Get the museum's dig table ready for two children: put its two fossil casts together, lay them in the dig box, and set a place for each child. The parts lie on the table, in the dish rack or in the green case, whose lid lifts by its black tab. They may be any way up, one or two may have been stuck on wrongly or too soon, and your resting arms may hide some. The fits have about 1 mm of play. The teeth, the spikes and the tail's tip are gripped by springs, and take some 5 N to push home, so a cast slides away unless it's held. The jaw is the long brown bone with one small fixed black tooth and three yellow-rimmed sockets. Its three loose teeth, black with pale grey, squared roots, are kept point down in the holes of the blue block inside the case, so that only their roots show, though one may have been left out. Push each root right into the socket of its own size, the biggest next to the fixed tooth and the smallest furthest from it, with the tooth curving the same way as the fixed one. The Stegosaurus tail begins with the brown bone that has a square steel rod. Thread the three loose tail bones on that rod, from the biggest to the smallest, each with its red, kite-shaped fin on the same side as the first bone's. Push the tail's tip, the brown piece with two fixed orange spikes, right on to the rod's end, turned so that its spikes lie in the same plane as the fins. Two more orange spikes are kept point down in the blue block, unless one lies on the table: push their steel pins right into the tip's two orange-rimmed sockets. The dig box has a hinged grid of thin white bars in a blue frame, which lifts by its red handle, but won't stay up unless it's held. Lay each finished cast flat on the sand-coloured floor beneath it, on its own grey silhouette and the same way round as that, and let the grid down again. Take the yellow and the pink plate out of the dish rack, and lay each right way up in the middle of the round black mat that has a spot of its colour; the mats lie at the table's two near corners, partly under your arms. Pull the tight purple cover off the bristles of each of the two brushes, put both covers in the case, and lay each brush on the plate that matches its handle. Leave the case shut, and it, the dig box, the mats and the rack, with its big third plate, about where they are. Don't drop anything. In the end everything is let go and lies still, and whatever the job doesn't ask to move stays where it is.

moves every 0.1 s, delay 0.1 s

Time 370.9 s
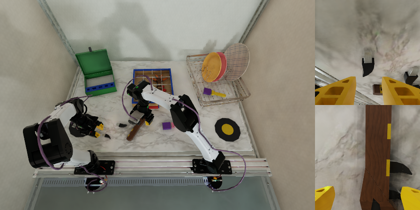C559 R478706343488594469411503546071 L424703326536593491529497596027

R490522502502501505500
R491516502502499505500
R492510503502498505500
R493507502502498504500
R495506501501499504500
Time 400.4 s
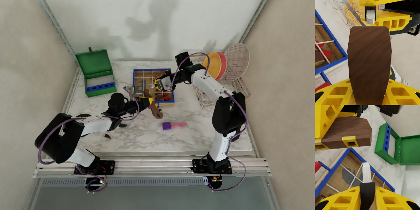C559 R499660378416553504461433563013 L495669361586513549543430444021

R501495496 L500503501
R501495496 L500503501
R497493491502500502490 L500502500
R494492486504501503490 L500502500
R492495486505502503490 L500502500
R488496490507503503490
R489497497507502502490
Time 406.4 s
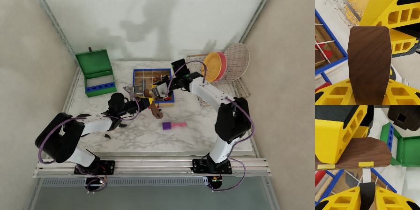C559 R495663371417556509460431561013 L495669361586514549544430443021

R496501495
R498501496
R498501496
R498501496
R498501496
R498501496
R498501496
R498501496
R498501496
R498501497
R498501497
R498501497
R498501497
R498501497
R498501497
R492500493499496505490 L500500500
R486500489498493509490 L501498500500500500490
R480498478496489511490 L503496500501500499490
R475495468494486512490 L504495500
R472493461493485511490 L505493501502501499490
R470491454491483512490 L505492503
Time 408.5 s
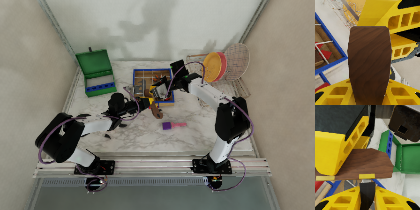C559 R492663369415552504460430559013 L495669361587513548543430442021

R473492457491484511490 L505493503
R474492457491484510490 L505493503
R488498480496493505490 L501497502500499500490
R501503504501502501490 L498502502499499500490
R500503502 L498502502
R499503501
R499503501
R499503501
R499503501
R499502501
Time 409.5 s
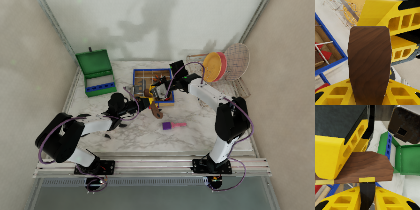C559 R492663369414551504461430560013 L495669361586513549543430442021

R499502501
hold
hold
hold
R500501500500501501516
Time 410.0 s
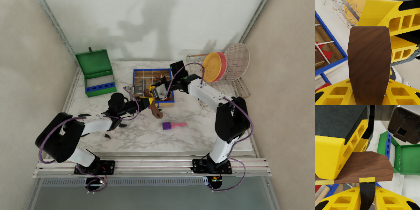C559 R492664369414550505462429560013 L495669362586513549543430443021

R500501500500500500516
R500500499500500500513
hold
R501499502
R501499502
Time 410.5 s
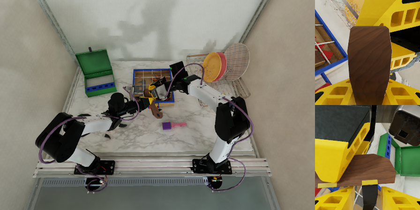C559 R492664369413549503462429560028 L495669362586513549543430443021

R521481506505501500500 L501497499500499500490
R541462510509500500500 L501494498501498500490
R532470502504505497500 L500494499
R518479495500512494500 L500494499
R490495480494517493506 L482501500500494503490
R472512473488521491506 L463507501500489506490
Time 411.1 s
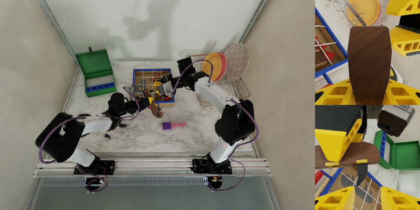C559 R498658369413549507464429561029 L494670362585514551545430444021

R464519479487525490507 L439504504500483507490
R463517489488529491500 L422497511501477507490
R462512497490531492505 L417492513502475508490
R459511501490532493500 L417494511501475508490
R462518498488532490505 L421491510501478508490
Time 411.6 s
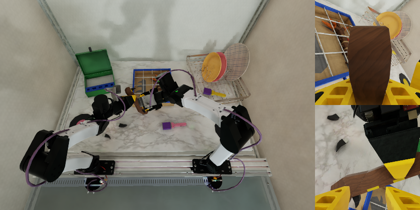C559 R480667351421561508468449580039 L468669366568518572561432459021

R465526495486533487500 L424488510501480508490
R465523494487533488505 L425489510500480508490
R466520493488532489500 L426488509500480508490
R466519492488532489505 L422490512499479509490
R466520492488532488500 L418490514499477509490
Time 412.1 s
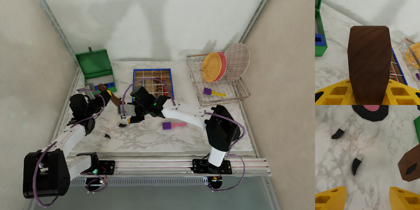C559 R461676339433573512485471594047 L432668372535524590576437487021

R467521490489531488505 L418488515500477510490
R469522489489531487500 L419489515499477509490
R471524488489530487505 L418482515502477510490
R471525488489530486500 L417474516505476512490
R478530494492526487500 L427473515506479512490
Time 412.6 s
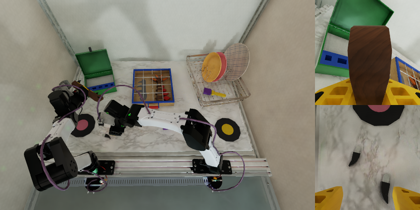C559 R442684327444582511507492599054 L398667377502529596580442516021

R484535499495523488500 L436474514505482512490
R493536509499517492500 L453474511506487511490
R493532518503513496500 L465474509506491510490
R496522521506510498500 L480475506506495508490
R494513522508508500500 L488476506507497506490
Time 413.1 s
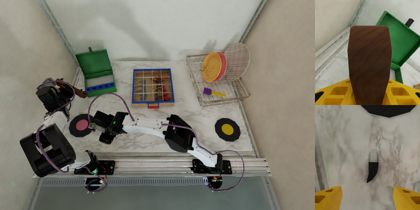C559 R434698321454588508523503597055 L378666380480530593578447533021

R494506521509505500500 L492476505506498506490
R495503520510503500500 L492476505506499507490
R496502520509504500500 L498480505505501504490
R496499520509505501500 L503482506504503502490
R498504516506505500500 L503482506504503502490
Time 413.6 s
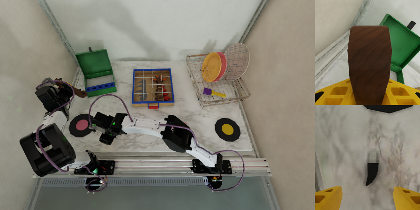C559 R434700321454589509524503597055 L378666380480529593578447534021

R500509511503505499500 L502482505504502502490
R500510511503505499500 L501482505504502502490
R500509512504504499500 L500482505504502502490
R500509512504504499500 L500482505504502502490
R501510512504503498500 L501482505504502502490
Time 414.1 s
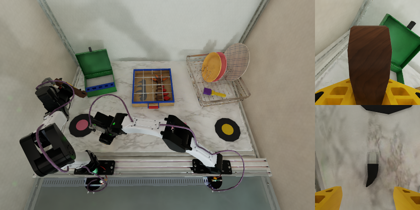C559 R434699322454588509526504597055 L378666380480529593578447534021

R501510512504503498500 L501482505504502502490
R501510512505503498500 L501482505504502502490
R501509512505503498500 L501482505504502502490
R501510512505503498500 L501482505504502502490
R501510512505503498500 L501482505504502502490
R501509512505503498500 L501485504504502502490
R501509512505503498500 L502490502503502501490
R501509512505503498500 L502495501
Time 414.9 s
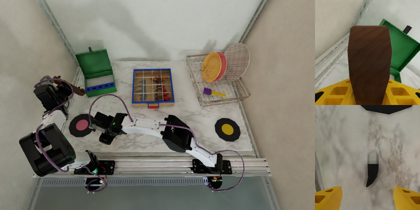C559 R434699322454588509526504596055 L377663381480527594579448532021

R501509512505503498500 L502495501
R501509512505503498500 L502495501
R501508512505503499500 L501495500
R500505511504503499500 L501495500
R500501509504502500500 L501495501
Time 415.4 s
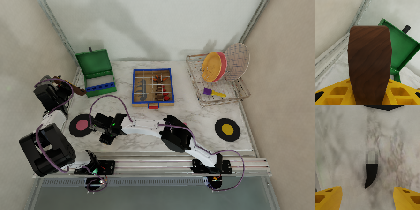C559 R434702322455589510526503596055 L378662381480527594579447531021

R500500508503502500500 L501495501
R500499508503502500500 L501495501
R500499508503502500500 L501495501
R500499508503502500500 L502495501
R500499507503502500500 L501495501
R500499507 L501495500
R500499507 L500496500
R500499507 L501496500
R500499507 L501496501
R500499506 L501495501
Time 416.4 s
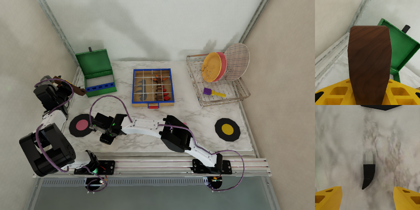C559 R434702323455589511527501596055 L378662381481527594579447531021

R500499505 L500496500
R500499503 L500495500
L501496500
L501496501
L501495501
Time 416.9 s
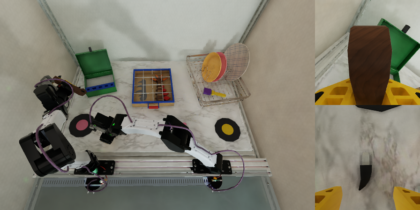C559 R434702324456589513528500596055 L378662381481527594579447531021

L500495500
R497505496496495494500 L500496500
R495511491493491487500 L500496500
R496517491493491486500 L501496501
R509523487493492485500 L501496501
R514525487494494488500 L501496500
R505519490496495495500 L500495500
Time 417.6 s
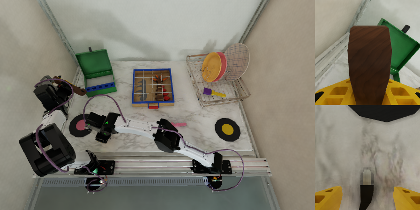C559 R428707325461591511525499597055 L378662381481527594579447531021

R501509492496497499500 L500496500
R500502493496498500500 L500496500
R500500494496498500500 L501496500
R500501493496497500500 L501496501
R504505496498499498500 L501496501
R507509499499501496500 L500496500
R507509499499501497500 L500495500
R507509498499501497500 L500496500
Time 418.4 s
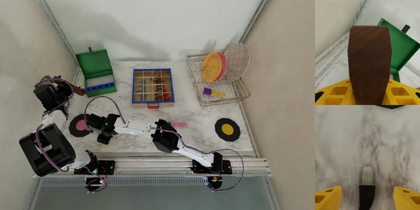C559 R429710325464593510525499597055 L378662381481527594579447531021

R506507498499501497500 L501496501
R504502498 L501495501
R503500499 L501496500
R503500499 L500496500
R503500499 L500496500
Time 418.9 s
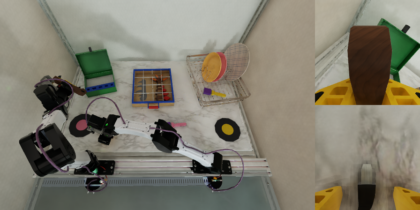C559 R430712324465593510526500597055 L378662381481527594579447531021

R503500499 L500496500
R503500499 L500496500
R503500499 L501496500
R503500499 L501496501
R503500499 L501496501
R503500499 L500496500
R503500499 L500496500
R503492496499498499500 L500496500
R504484494498496500500 L501495501
R504484494498496500500 L501495501
R503484495498497501500 L501496501
R502484495499497501500 L500496500
R502484495499496501500 L500496500
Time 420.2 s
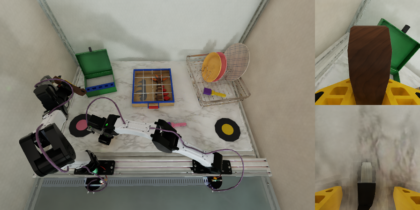C559 R430712324466594510526500597055 L378662381481527594579447531021

R501492497500498500500 L500496500
R501501500500500500500 L500495500
L501496500
L501496501
R500498499 L501496501
R500498499 L500496500
R500498498 L500496500
R500498499 L500496500
R500498499 L500496500
L500496500
R500498499 L500496500
R500498499 L501496500
R500498499 L500496500
R500498499 L500496500
R501499499 L501496500
R500499499500500500466 L501496501
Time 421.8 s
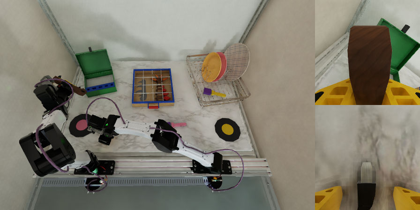C559 R430713324466594510526500597055 L378662381481527594579447531021

R500500500500500500466 L500496501
R500500501500500500462 L500496500
R500499501500500500478 L500496500
R500499500500500499485 L500496500
R500499500500500500485 L500496500
